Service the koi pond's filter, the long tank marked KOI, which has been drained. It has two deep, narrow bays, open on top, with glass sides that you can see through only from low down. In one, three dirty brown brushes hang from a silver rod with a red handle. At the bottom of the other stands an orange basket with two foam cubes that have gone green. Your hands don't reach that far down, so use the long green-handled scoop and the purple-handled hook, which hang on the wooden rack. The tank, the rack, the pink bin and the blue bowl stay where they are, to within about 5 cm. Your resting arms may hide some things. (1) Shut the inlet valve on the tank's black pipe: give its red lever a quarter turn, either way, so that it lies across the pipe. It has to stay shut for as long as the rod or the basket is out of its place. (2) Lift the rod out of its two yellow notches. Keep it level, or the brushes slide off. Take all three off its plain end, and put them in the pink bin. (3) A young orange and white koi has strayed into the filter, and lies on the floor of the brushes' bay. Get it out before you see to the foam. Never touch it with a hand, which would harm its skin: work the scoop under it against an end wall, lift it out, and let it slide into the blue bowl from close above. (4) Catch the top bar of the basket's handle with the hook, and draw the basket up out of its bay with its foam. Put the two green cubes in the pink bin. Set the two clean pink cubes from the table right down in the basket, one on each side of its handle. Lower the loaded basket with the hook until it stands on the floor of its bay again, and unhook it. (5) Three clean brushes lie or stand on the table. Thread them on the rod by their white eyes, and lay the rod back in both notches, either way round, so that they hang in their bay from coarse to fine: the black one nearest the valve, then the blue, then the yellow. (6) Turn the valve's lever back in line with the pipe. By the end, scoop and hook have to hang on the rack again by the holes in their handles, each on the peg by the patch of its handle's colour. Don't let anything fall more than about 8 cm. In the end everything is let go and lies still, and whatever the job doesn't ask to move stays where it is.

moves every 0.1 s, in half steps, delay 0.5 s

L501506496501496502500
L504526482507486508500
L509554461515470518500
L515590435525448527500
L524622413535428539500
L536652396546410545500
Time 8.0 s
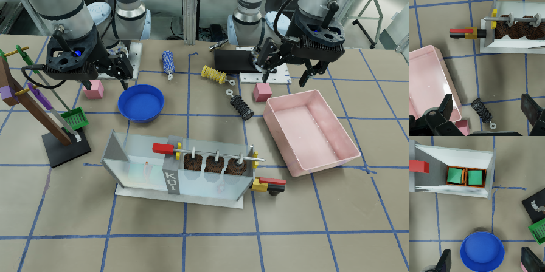C560 R448613344505600505400505497087 L555601344497599489400498506087

L548674383555394553500
L560690377562382556500
L573698377569374556500
L585700381573372557500
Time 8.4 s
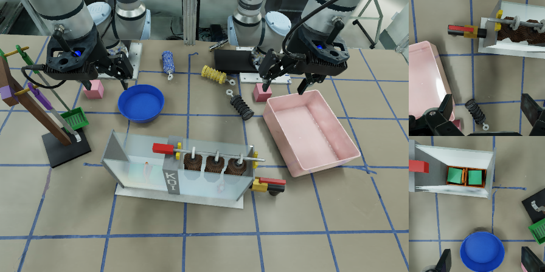C560 R448613344505600505400505497087 L556608339490599495401490492087

L590692390575374556500
L592680400572382553500
L588658414567396546500
L580632432556414540500
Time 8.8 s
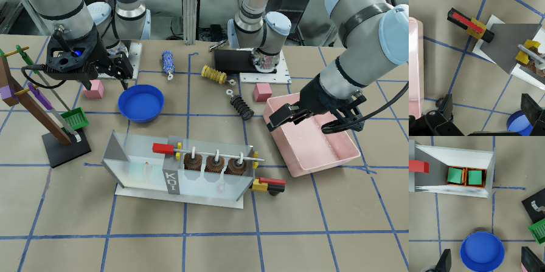C560 R448613344505600505400505497087 L562629325468594508419477447087

L561598451542436530500
L542564468528460520500
L525536481517476511500
L513518489508488506500
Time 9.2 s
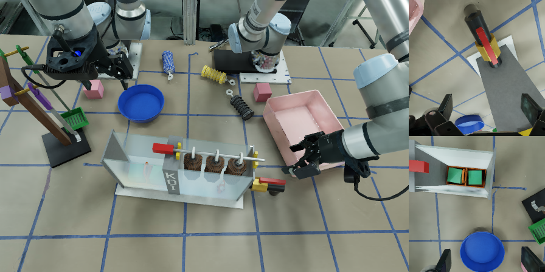C560 R448613344505600505400505497087 L572652312442581511462485409087

L507508495505494502500
L503504497
hold
hold
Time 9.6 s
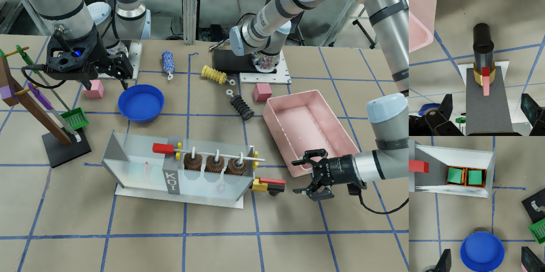C560 R448613344505600505400505497087 L579663306431572508487498401087

hold
hold
L494510500500500500460
L486518503500498500460
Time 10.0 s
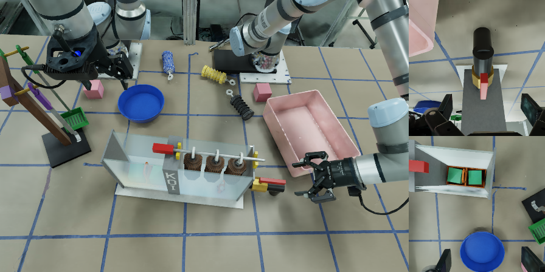C560 R448613344505600505400505497087 L580664306430571508489500401087

L476526504500498500460
L468532507
L470528506500498500471
L468530505500500500485
L468530505
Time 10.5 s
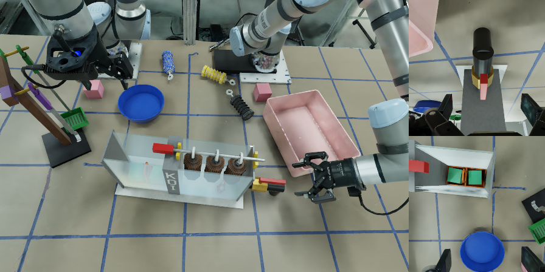C560 R448613344505600505400505497087 L580664305430571508489500401087

L473526503
L473526503
L473526503
L480520503500500500475
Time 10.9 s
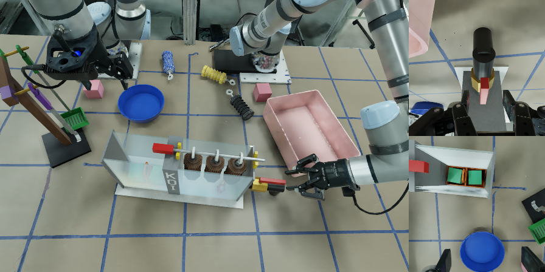C560 R448613344505600505400505497087 L577668306430571507490501400047

L484514503498500501475
L491508503498500501475
L494504502
L496502501500500500489
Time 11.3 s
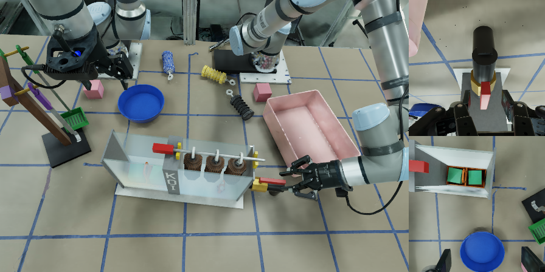C560 R448613344505600505400505497087 L574671306430571507490501400044

hold
hold
hold
hold
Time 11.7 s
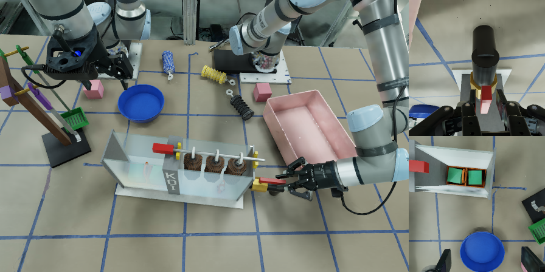C560 R448613344505600505400505497087 L572673306430571507490500400019

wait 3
L499500504500490500500
L499500509500478500500
L499498515500462500500
L501496521498450501500
L500496523498442501500
L499496526498436501500
L497496527498434501500
L495496527500434500500
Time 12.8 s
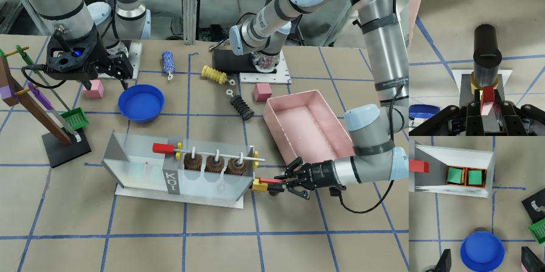C560 R448613344505600505400505497087 L571673307429571504495501400019

L493496528500432500500
L491496529500432500500
L488496527498432501500
L486496526498432501500
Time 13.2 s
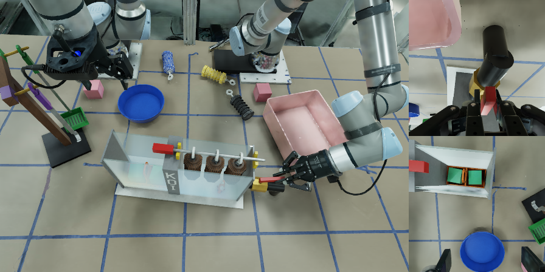C560 R448613344505600505400505497087 L571673310431571486520500402019

L485496524498432501500
L481496524498432501500
L480496522498432501500
L479496520498432501500
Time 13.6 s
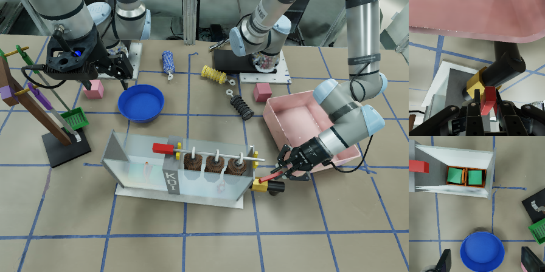C560 R448613344505600505400505497087 L570673313438571468546500411019

L477494519498432501500
L477494519498432501500
L476494517498432501500
L476494515498432501500
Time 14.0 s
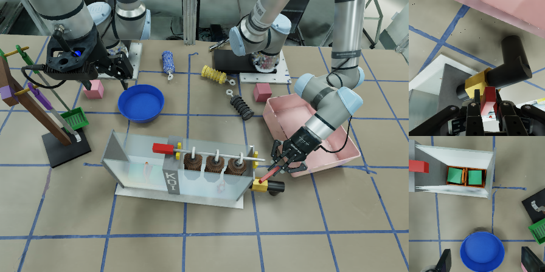C560 R448613344505600505400505497087 L569673316449571452569500428019

L475496513498432501500
L474498511498434501500
L477498508498442501500
L481498507498450501500
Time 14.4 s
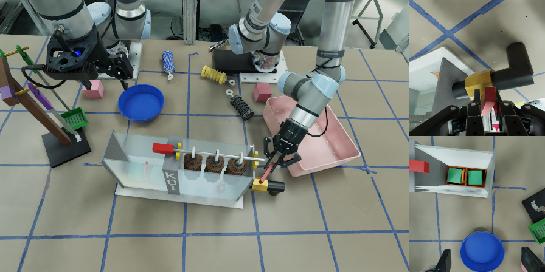C560 R448613344505600505400505497087 L566673318465571439586500450019

L487498505499464503500
L491500503499478503500
L494500502498488501518
L498500501500494500518
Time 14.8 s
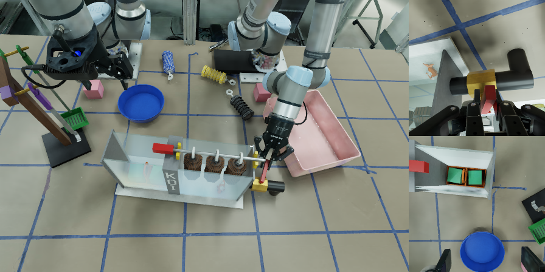C560 R448613344505600505400505497087 L563673319483571432597499475019

L498500501500498500518
L500500500500498500517
hold
hold
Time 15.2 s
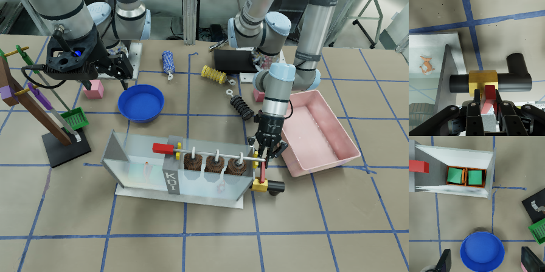C560 R448613344505600505400505497087 L561673320493571430599500489019

hold
hold
hold
hold
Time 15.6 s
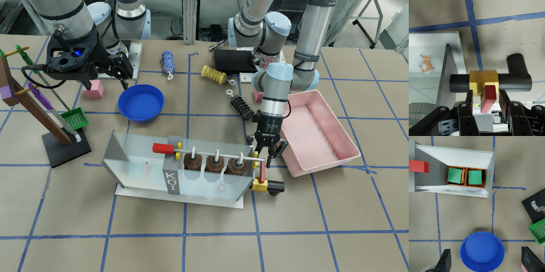C560 R448613344505600505400505497087 L561673320493571430600500490037

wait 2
L502488512500504500500
L506478523500506500500
L508452548500508500500
L514430569500510500500
L508418571501512497500
L501412568502514493500
L485408548504522486500
L469404528505530477500
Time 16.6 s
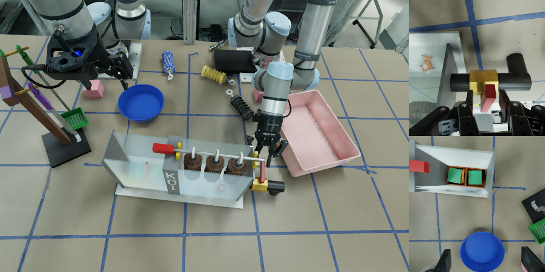C560 R448613344505600505400505497087 L561671321493571430599500489037

L455400512505538473500
L447396500506544468500
L440394493506548464500
L440392492506550464500
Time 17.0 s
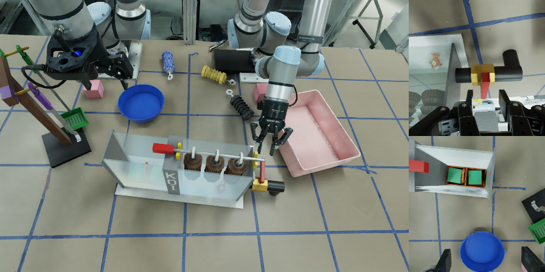C560 R448613344505600505400505497087 L562661329490571430599498484037

L442396491506548464500
L444402492505544466500
L456418494505536473500
L463434496503530478500
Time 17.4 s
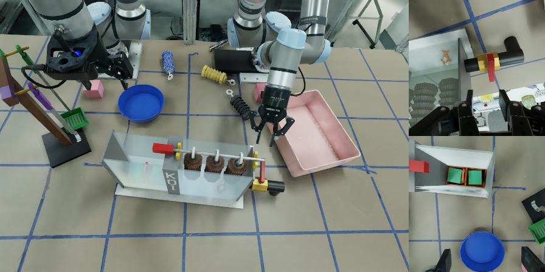C560 R448613344505600505400505497087 L557650330488574434594488469037

L476456498502520487500
L485472499501512491500
L492484501501506496500
L496492501
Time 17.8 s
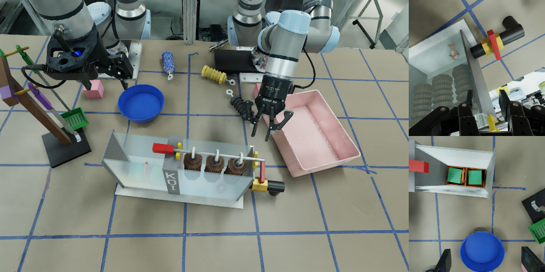C560 R448613344505600505400505497087 L550638329486578438584476451037

L498494501
hold
hold
hold
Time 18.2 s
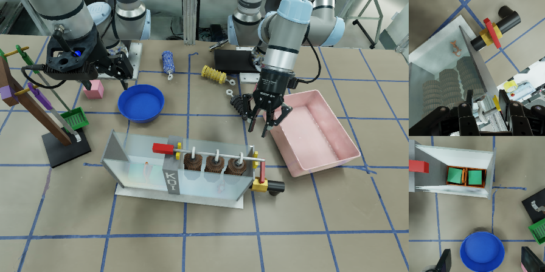C560 R448613344505600505400505497087 L547633328486579440578472444037

hold
L490496497501506496500
L466492482504518486500
L430486465507538472500
L387482449512558456500
L341476440513578440500
L305474440515594429500
L281472450514602425500
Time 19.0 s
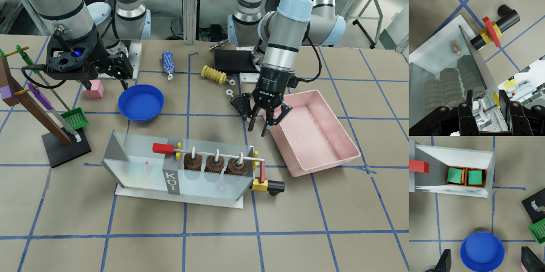C560 R448613344505600505400505497087 L546632328486579440577470443037

L276474467515602427500
L295478483511592435500
L337484494510572450500
L390492501505550466500
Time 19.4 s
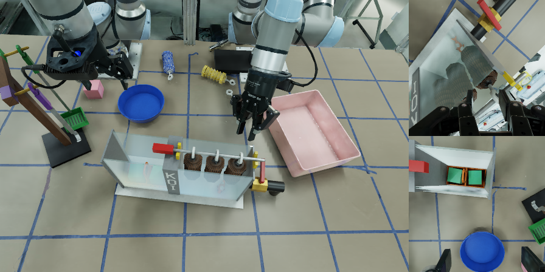C560 R448613344505600505400505497087 L529629321488585449547459422037

L435498502503530480500
L466500501502516489500
L483502500502506495500
L492504501
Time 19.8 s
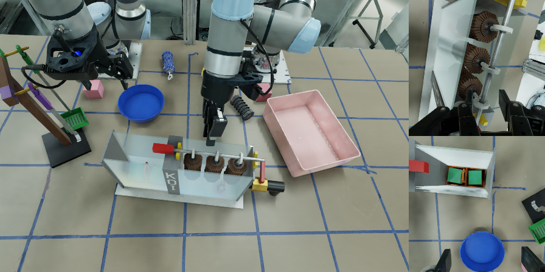C560 R448613344505600505400505497087 L507626317494590456507456410037

L496504499
L497504499
L499504498
L500504500
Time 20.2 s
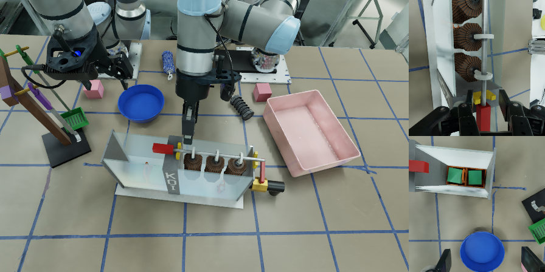C560 R448613344505600505400505497087 L499625318496591458492458410037

L500506500
L500506500
L500506500
L500506500
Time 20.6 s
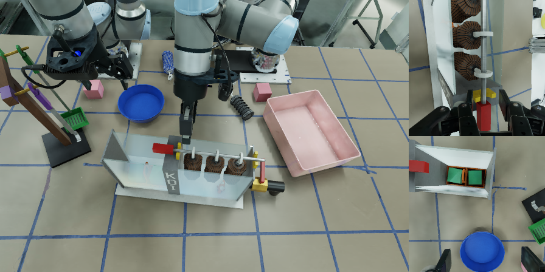C560 R448613344505600505400505497087 L499625318496591458492458410037

L500506500
L500506500
L500504500
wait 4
L500510494498500501490
L500522489498500501490
L500524489498500501490
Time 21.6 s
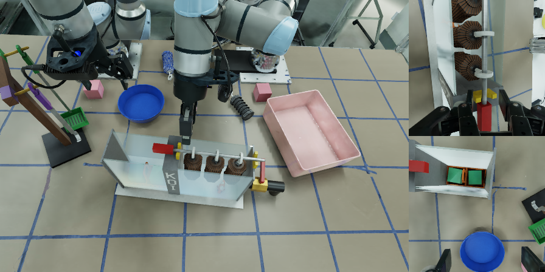C560 R448613344505600505400505497087 L499625318496591459492458409037

L499530485
L500534483
L501532485
L500536483
L500538481
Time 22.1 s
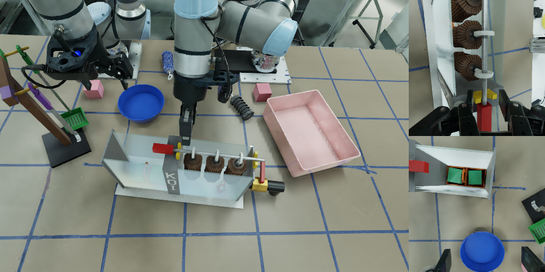C560 R448613344505600505400505497087 L498627317496591458492458410027

L501530485
L501530485
L501530485
L500524487500500500473
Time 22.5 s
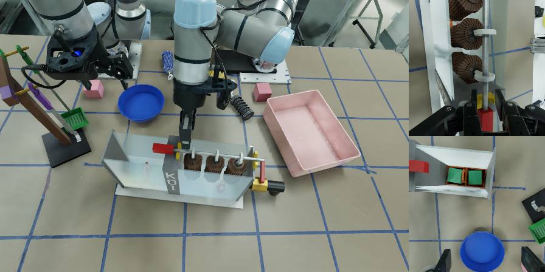C560 R448613344505600505400505497087 L498630315496591458492458410026

L501518491500500500473
L502510493500500500473
L501504497
L501502497500500500488
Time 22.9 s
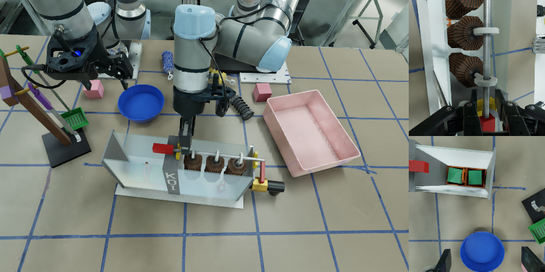C560 R448613344505600505400505497087 L498634314496591458492458410026

L502502499502500499491
L502502499502500499491
L502502499502500499491
hold
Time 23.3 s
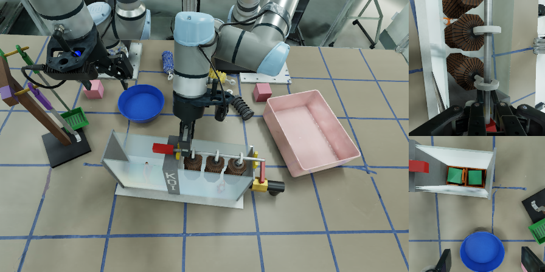C560 R448613344505600505400505497087 L498636313496590457492457410009

hold
hold
hold
L502488499
L502472499
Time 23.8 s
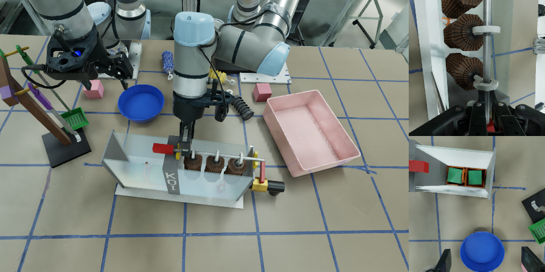C560 R448613344505600505400505497087 L498636313496591458492458410009

L502442499
L502414499
L502382499
L502360499
L502348499
L502338499
L502334499
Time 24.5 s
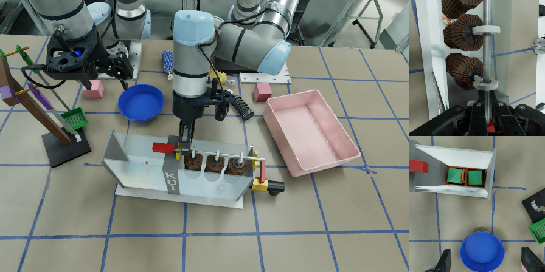C560 R448613344505600505400505497087 L498633313496591459492459409009

L502332499
L507336502498498501491
L511342502498494501491
L536360506498482501491
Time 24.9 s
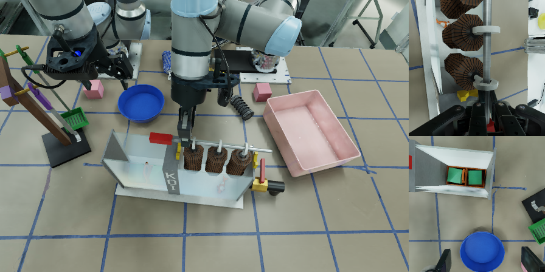C560 R448613344505600505400505497087 L498615312496591459492459409009

L556378510498468501491
L581396514498456501491
L596406515500446500491
L606414518500440500491
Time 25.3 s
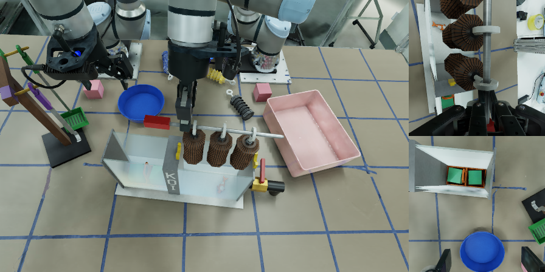C560 R448613344505600505400505497087 L498599312496591459492458409009

L610416518500436500491
L608422519498438501491
L604426518498440501491
L588438516498450501491
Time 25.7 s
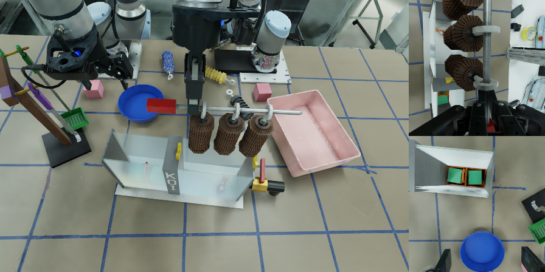C560 R448613344505600505400505497087 L505585313502591458504458409009

L572448513498460501491
L550462510498472501491
L532474506500482500491
L518482504500490500491
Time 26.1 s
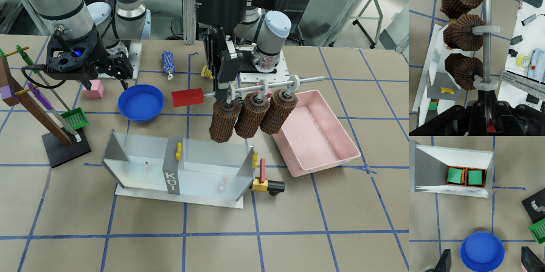C560 R448613344505600505400505497087 L517576315513591460527458413009

L510488503
L504494501
L504498501
hold
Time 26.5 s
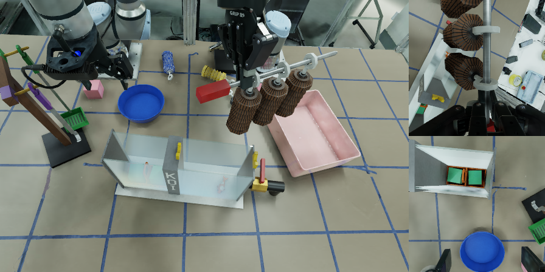C560 R448613344505600505400505497087 L525571316519591463541458419009

hold
hold
hold
L510504499500496500491
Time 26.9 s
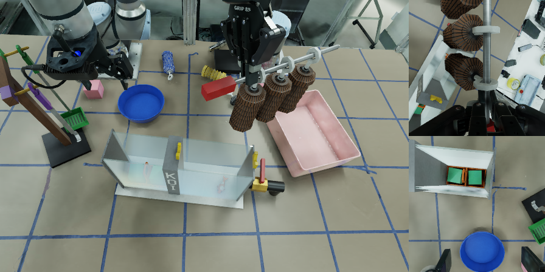C560 R448613344505600505400505497087 L526570317519591463542458420009

L535522492501486502491
L571550484501468504491
L617580476504448505491
L663614474504426505491
L705642479504408505491
L669618487503424503491
L691632500503414503491
L708644518501406502491
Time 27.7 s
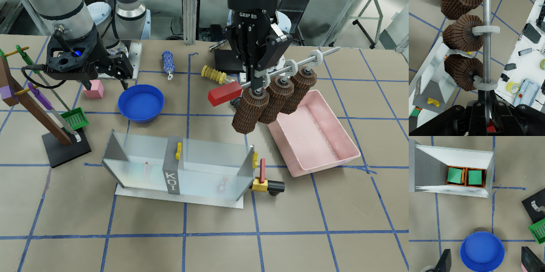C560 R448613344505600505400505497087 L531574315522591465549459423009

L668616519501424502491
L688632535500414500491
L696640552499408498491
L709652570501400496491
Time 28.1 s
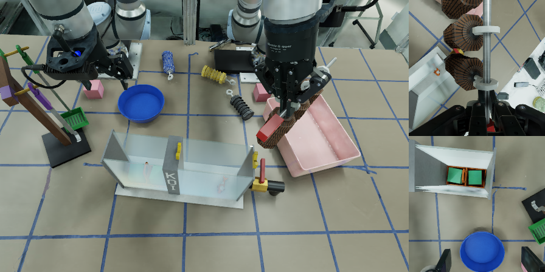C560 R448613344505600505400505497087 L553589313530592476573462443009

L666620560501422496491
L656616570501424496491
L639604574500430494491
L623594573498436494491
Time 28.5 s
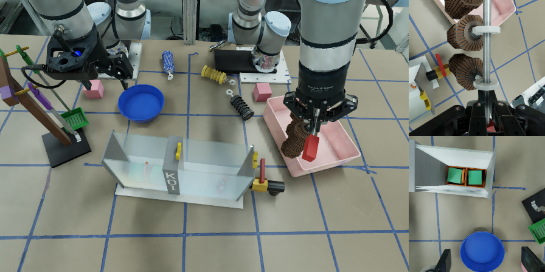C560 R448613344505600505400505497087 L576605315536593489588462472009

L598574561499448496491
L566550543499464496491
L539528527499478498491
L520514514499490498491
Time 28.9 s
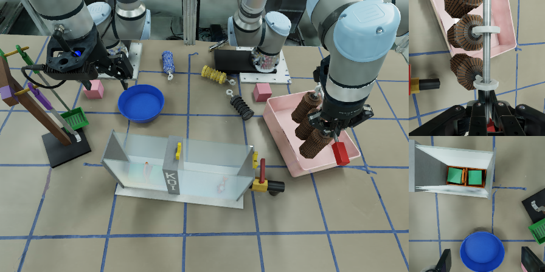C560 R448613344505600505400505497087 L597621323539592502592461504009

L509506507
L503502503
hold
hold
